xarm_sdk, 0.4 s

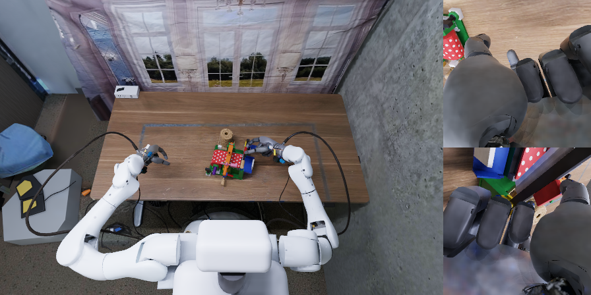R 521 -104 165, -22 77 -60, -82 18 54, 45, tips -71 -133 235, -66 -187 235, -26 -135 139, -12 -143 129, 5 -151 122. L 448 291 181, -18 -41 -89, 82 44 -37, 31, tips -69 148 218, -69 189 219, -32 147 125, -13 153 117, 9 153 118. Camera -107 31 1335, 48 0 -88, 1 -100 1
right.set_servo_cartesian([521.4, -104.4, 164.9, 137.9, 36.1, -130.6])
right.set_gripper_position(411)
right.move_thumb(-70.6, -132.9, 234.8)
right.move_index(-66.1, -187.4, 234.9)
right.move_middle(-26.0, -134.9, 138.8)
right.move_ring(-11.7, -143.5, 128.8)
right.move_little(5.4, -150.9, 122.4)
left.set_servo_cartesian([447.7, 291.4, 180.9, -157.5, 14.8, 124.6])
left.set_gripper_position(280)
left.move_thumb(-69.2, 148.3, 218.4)
left.move_index(-69.3, 188.9, 218.5)
left.move_middle(-31.6, 146.8, 124.9)
left.move_ring(-13.0, 153.3, 116.9)
left.move_little(8.7, 152.7, 118.4)

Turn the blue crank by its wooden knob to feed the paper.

right.set_servo_cartesian([522.2, -108.3, 169.7, 138.0, 36.3, -130.3])
right.set_gripper_position(438)
right.move_thumb(-70.5, -133.0, 234.8)
right.move_ring(-11.8, -143.6, 128.7)
left.set_servo_cartesian([446.3, 288.5, 179.4, -159.9, 14.6, 122.3])
left.set_gripper_position(273)
left.move_thumb(-69.5, 148.0, 218.4)
left.move_index(-69.5, 189.4, 218.6)
left.move_middle(-31.6, 146.9, 124.8)
